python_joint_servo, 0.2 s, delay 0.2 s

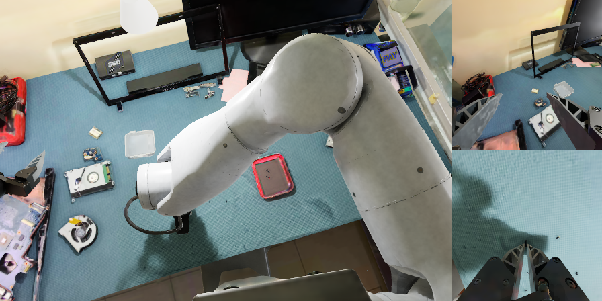R joints 6 -105 -44 -94 116 42 -15, 228 109 12, -1 0 -100, 100 -4 -1, 3. L joints 138 -43 -134 -112 -39 27 -37, 360 401 177, 76 -30 -57, -38 -92 -3, 78. Camera 110 29 824, 29 -4 -96, -15 -99 0
right.servo_j([0.102, -1.825, -0.775, -1.632, 2.032, 0.734, -0.253])
right.gripper.move(0.003)
left.servo_j([2.415, -0.746, -2.333, -1.955, -0.677, 0.469, -0.639])
left.gripper.move(0.078)

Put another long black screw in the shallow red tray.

right.servo_j([0.128, -1.816, -0.759, -1.652, 2.053, 0.743, -0.267])
right.gripper.move(0.000)
